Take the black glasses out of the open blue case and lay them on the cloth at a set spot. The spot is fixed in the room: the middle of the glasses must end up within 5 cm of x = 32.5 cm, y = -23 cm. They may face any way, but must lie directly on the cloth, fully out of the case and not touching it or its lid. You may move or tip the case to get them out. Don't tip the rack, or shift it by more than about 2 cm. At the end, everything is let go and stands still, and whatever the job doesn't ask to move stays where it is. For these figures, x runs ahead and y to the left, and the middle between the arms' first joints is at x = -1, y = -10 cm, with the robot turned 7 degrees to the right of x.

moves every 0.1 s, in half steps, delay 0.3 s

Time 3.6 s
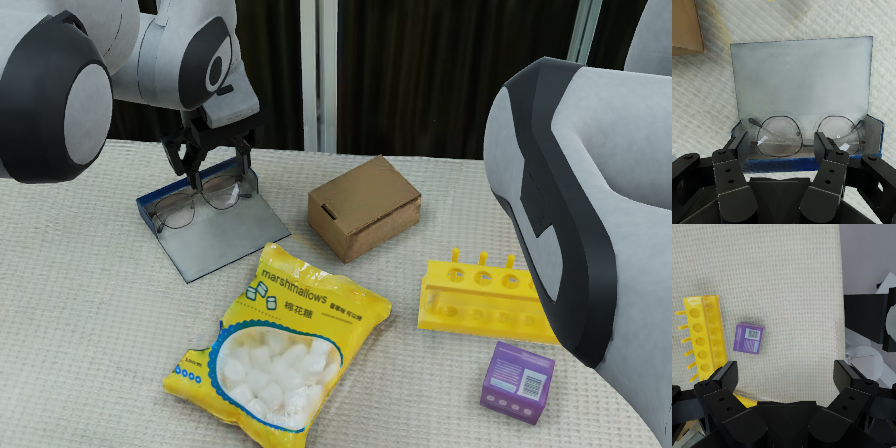C549 R559665369500600500480500402085e536581253 L462729470500600500412500452058e435605372

L500508504
hold
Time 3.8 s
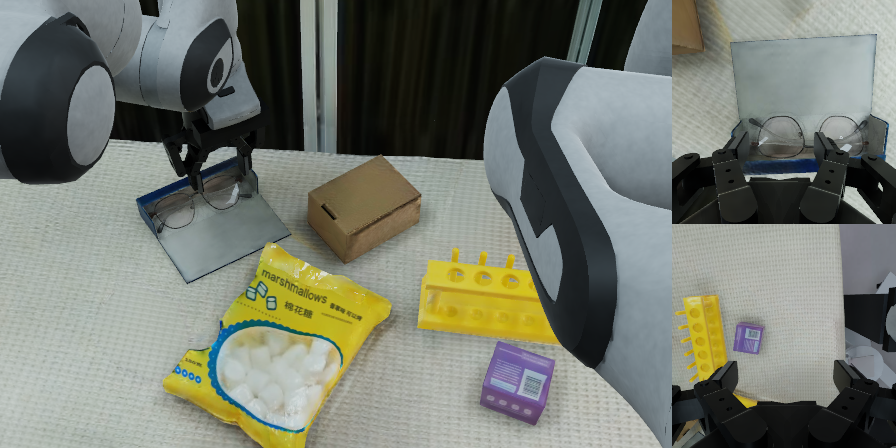C549 R559665369500600500480500402085e536581253 L462730470500600500412500452058e435606372

hold
hold
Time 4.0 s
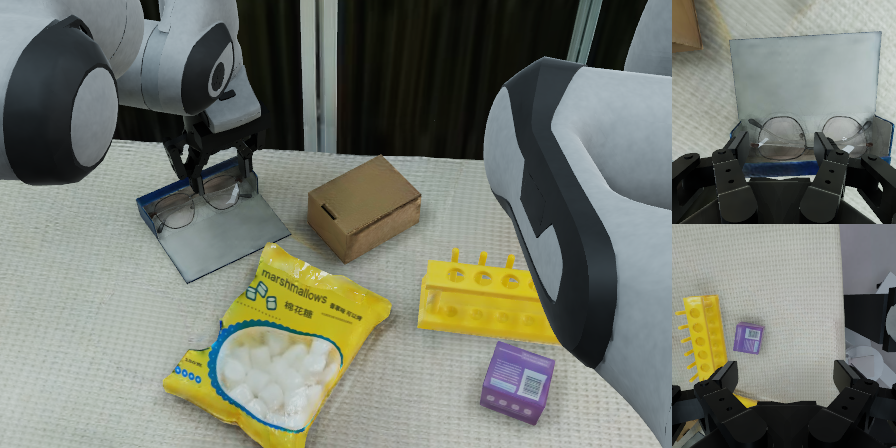C549 R559665369500600500480500402085e536581253 L462731470500600500412500452058e436607373

hold
L500506500
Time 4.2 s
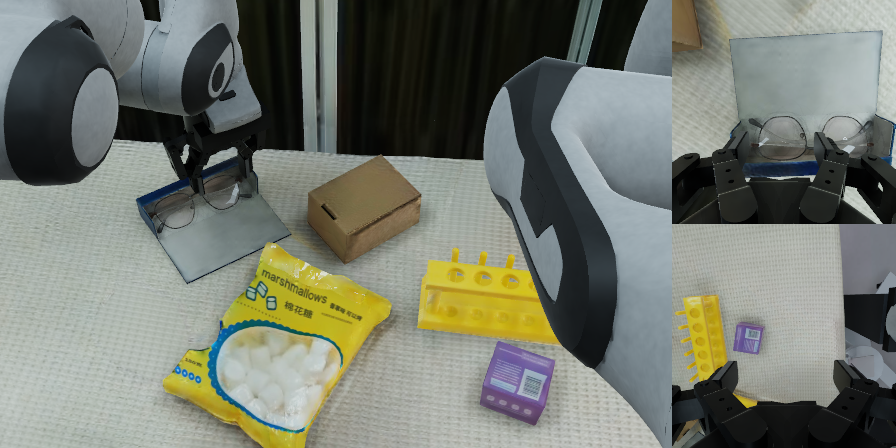C549 R559665369500600500480500402085e536581253 L462731471500600500412500452058e436607373

L500510500
L500514500
L500516502
L500516502
L502516502
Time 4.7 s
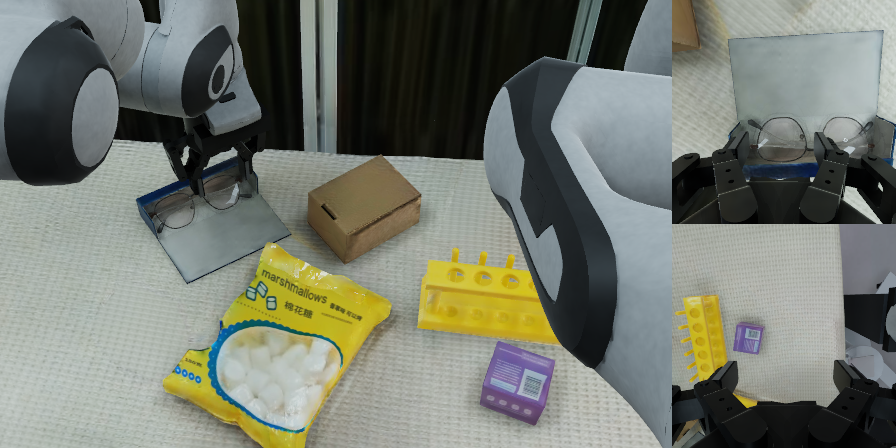C549 R559665369500600500480500402085e536581253 L462733470500600500412500452058e436607373

L502516502
L500514502
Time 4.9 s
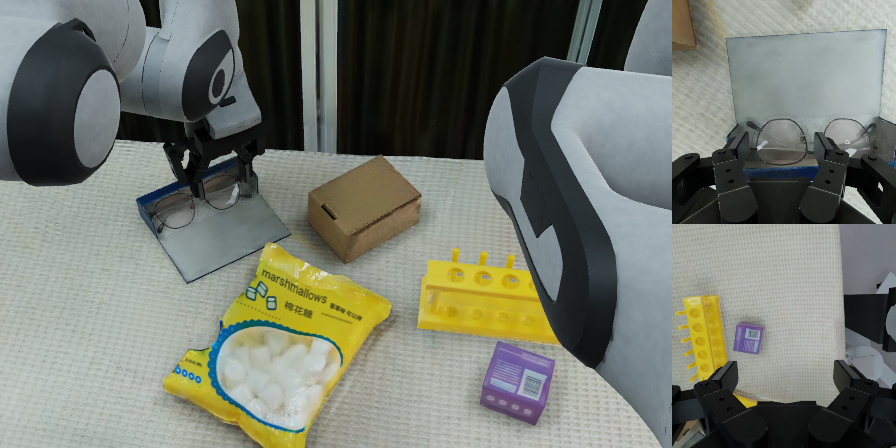C549 R559665369500600500480500402085e536581253 L462734470500600500412500452058e436608374

L500516502
L500516502
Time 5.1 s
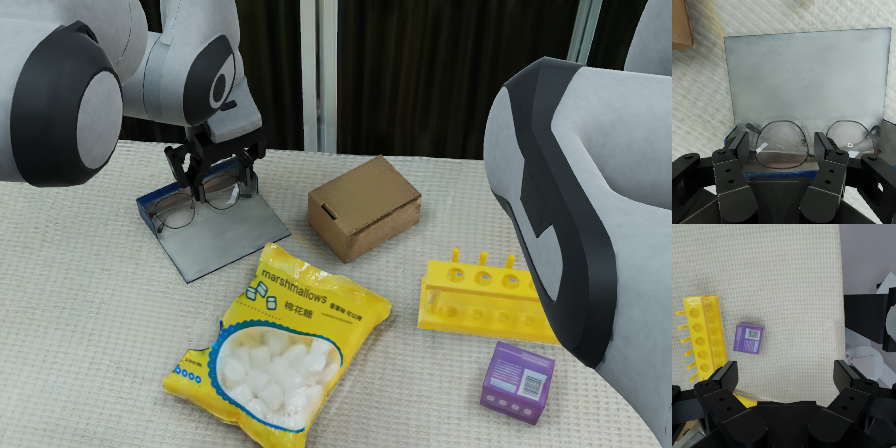C549 R559665369500600500480500402085e536581253 L462736470500600500412500452058e436609374

L500514502
L500508502
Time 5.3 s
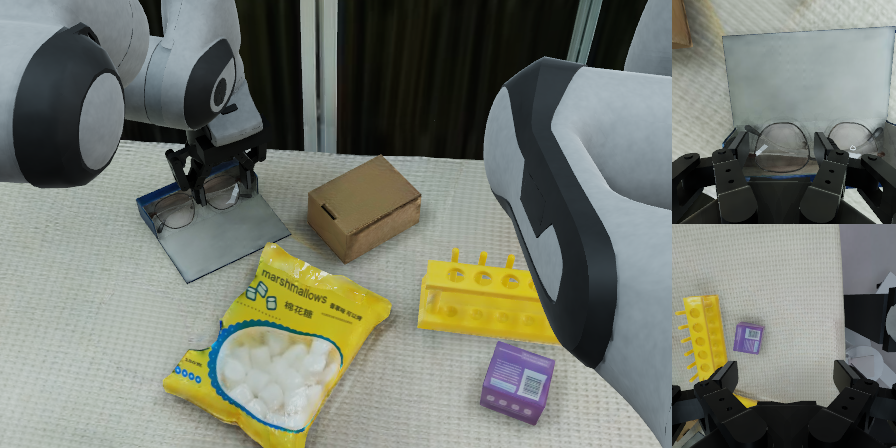C549 R559665369500600500480500402085e536581253 L462737470500600500412500452058e436610375

hold
hold
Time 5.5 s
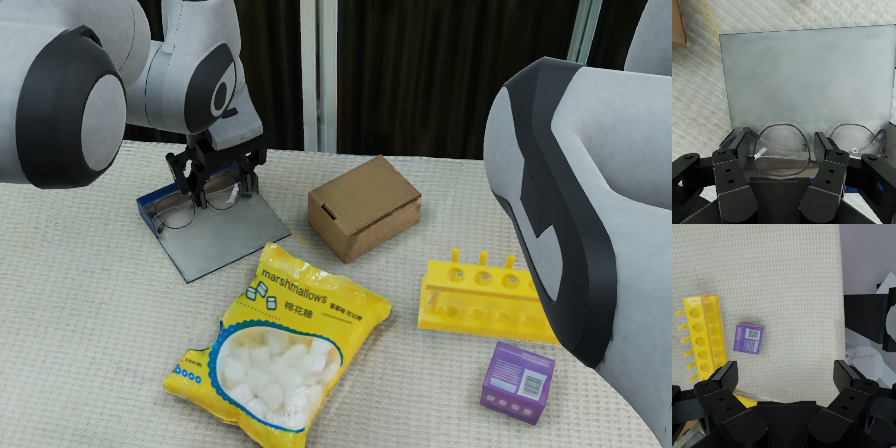C549 R559665369500600500480500402085e536581253 L462739470500600500412500452058e436611375

hold
L500502500500500500460
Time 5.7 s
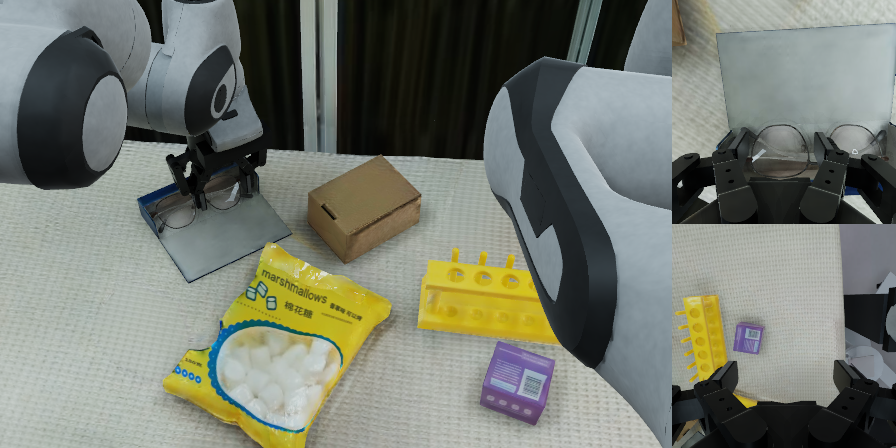C549 R559665369500600500480500402085e536581253 L462739470500600500412500452058e436611376

L500500500500500500460
L500500500500500500460
L500500500500500500460
